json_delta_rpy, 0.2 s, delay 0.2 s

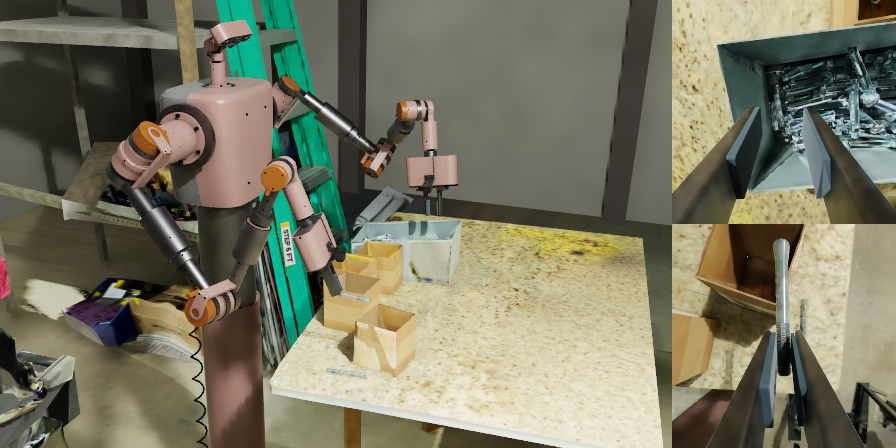R 455 -334 189, 38 4 -92, 14 -99 1, 9. L 545 242 194, 15 -20 -97, -98 7 -16, 27. Camera 948 -1676 862, -32 88 -34, 94 34 0

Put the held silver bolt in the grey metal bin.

{"right": {"position": {"x": 19.7, "y": 54.4, "z": 1.2}, "rotation": {"roll": -0.3, "pitch": 0.8, "yaw": 16.2}, "grip": 0.00}, "left": {"position": {"x": 3.8, "y": -46.8, "z": 7.4}, "rotation": {"roll": -6.9, "pitch": 2.6, "yaw": -0.2}, "grip": 0.36}}
